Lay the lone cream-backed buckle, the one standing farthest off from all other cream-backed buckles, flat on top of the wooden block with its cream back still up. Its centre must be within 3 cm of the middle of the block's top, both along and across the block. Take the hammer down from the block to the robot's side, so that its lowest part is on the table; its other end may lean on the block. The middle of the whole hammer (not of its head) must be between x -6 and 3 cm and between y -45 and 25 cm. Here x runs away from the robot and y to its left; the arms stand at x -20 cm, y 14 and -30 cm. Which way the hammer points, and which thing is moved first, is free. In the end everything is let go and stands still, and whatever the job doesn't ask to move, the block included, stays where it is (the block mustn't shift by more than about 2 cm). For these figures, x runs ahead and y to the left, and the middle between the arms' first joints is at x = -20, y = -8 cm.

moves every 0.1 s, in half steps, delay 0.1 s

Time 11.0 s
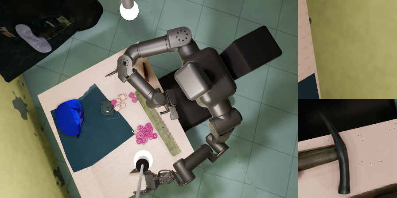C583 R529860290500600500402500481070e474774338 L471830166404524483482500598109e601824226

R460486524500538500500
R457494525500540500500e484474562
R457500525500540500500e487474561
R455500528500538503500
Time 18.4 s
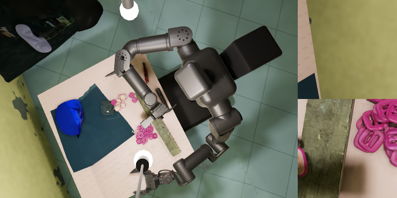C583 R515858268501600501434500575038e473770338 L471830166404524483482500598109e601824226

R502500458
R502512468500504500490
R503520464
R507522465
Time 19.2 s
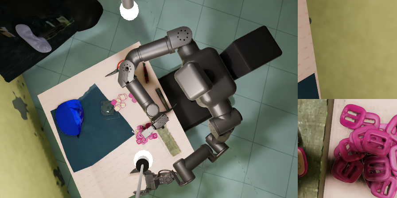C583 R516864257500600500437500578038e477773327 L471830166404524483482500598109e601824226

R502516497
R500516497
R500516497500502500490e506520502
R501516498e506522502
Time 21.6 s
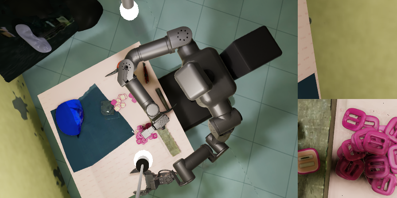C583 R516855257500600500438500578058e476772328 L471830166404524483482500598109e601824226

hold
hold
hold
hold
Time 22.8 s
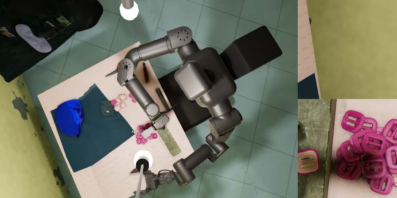C583 R516855257500600500438500578058e476771328 L471830166404524483482500598109e601824226

done
